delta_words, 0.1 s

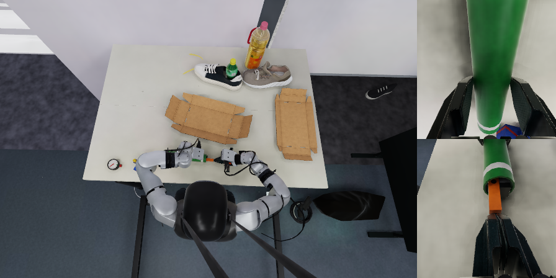R 52 975 227, -87 50 7, 9 1 100, 0. L -104 972 248, -13 99 8, -9 7 -99, 39. Camera 1000, 2 95 33, 100 -2 0

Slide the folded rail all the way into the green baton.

R left 17 away 3 cw 1 L right 1 down 1 near 2 tipnear 1 close 39
